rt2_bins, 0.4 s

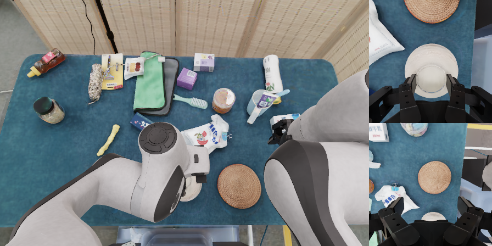R 324 -246 298, -2 1 -100, -100 -2 2, 85. L 308 -21 125, -9 -15 -99, -100 -1 9, 47. Camera 210 -8 831, 37 -3 -93, -2 -100 3

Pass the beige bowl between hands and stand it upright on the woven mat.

0 129 130 125 141 125 130 120 130 115 141 55 173 131 232
